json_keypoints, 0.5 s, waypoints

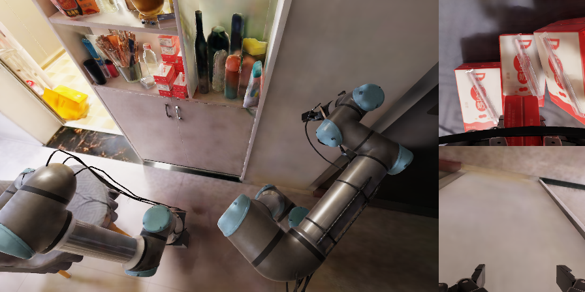R 377 -362 432, 50 1 -87, 1 100 2, 87. L 77 981 91, 31 11 -94, -24 97 4, 39. Camera -191 44 1056, 56 1 -83, 2 -100 1
{"right": {"points": [317.9, -363.5, 535.7, 377.0, -415.8, 430.7, 377.9, -308.7, 432.4]}, "left": {"points": [39.7, 967.4, 203.8, 70.2, 1009.5, 91.7, 84.4, 952.4, 89.6]}}

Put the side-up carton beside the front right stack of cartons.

{"right": {"points": [317.9, -363.5, 535.8, 377.0, -415.9, 430.7, 377.9, -308.7, 432.4]}, "left": {"points": [40.2, 967.2, 243.9, 74.9, 990.6, 131.0, 79.7, 971.2, 130.2]}}
